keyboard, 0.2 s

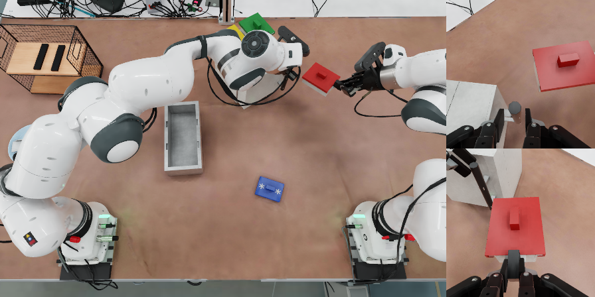R 430 837 554, -42 82 38, 67 0 74, 17. L 234 825 611, 45 81 37, 64 -1 -77, 30. Camera 1044, 0 94 34, 100 0 0

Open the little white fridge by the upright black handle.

R> x16 L> d2 f4 w2
